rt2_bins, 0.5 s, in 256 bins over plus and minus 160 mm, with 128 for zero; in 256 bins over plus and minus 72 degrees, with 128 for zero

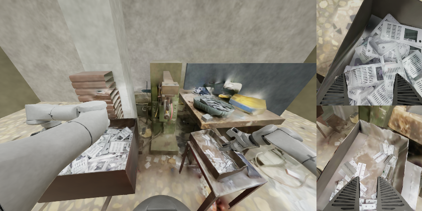R 486 -477 765, 42 16 -89, 55 -82 12, 44. L 406 635 833, -1 23 -97, 89 45 10, 119. Base. Camera 43 24 1405, 86 -1 -50, -1 -100 0

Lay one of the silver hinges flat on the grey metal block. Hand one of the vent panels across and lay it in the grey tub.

0 128 128 128 128 128 128 160 128 128 128 128 128 128 2 148 129 128
